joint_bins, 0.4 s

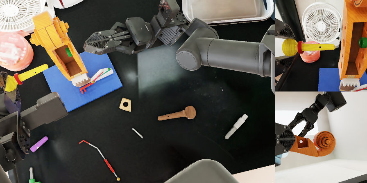R joints -45 -37 82 -71 -88 -43 64, 459 -8 230, 7 91 42, 99 -3 -10, 1. L joints -132 54 -127 -146 68 68 16, 455 202 232, 69 -5 -72, -72 3 -69, 39. Camera 190 1 928, 16 -8 -98, -46 -89 0

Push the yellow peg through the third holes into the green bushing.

129 130 124 126 134 132 123 2 132 124 132 131 133 128 134 0
